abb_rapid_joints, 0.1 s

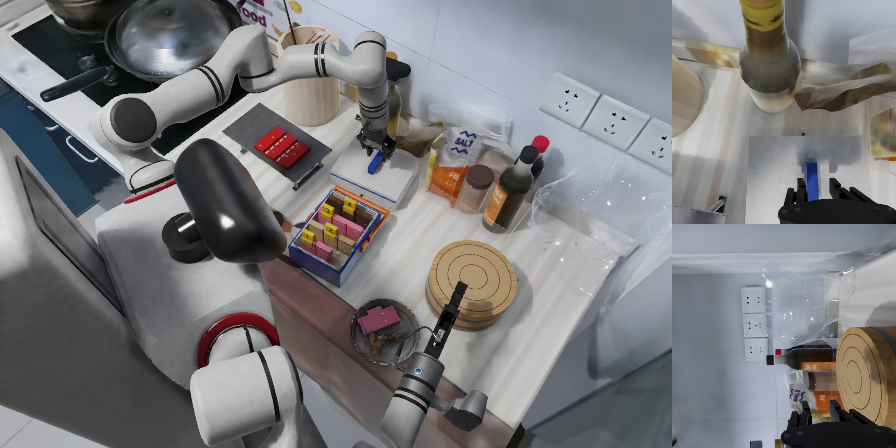R joints -13 80 -128 -99 -152 32 -80, 382 -187 161, 86 52 0, 0 0 -100, 28. L joints -72 -85 113 56 120 95 114, 468 206 97, 18 9 -98, 50 -87 1, 32. Camera 9 -397 978, 27 46 -84, 86 -50 0
T_ROB_R: MoveAbsJ [-12.6,80.5,-128.4,-99.5,-152.5,32.3,-80.0], vmax, fine, tool0;
T_ROB_R: g_MoveTo 27.6;
T_ROB_L: MoveAbsJ [-72.2,-85.1,113.4,56.2,119.5,95.1,114.5], vmax, fine, tool0;
T_ROB_L: g_MoveTo 31.7;

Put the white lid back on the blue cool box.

T_ROB_R: g_MoveTo 28.0;
T_ROB_L: MoveAbsJ [-70.1,-87.1,114.7,55.6,120.9,92.3,114.5], vmax, fine, tool0;
T_ROB_L: g_MoveTo 32.5;
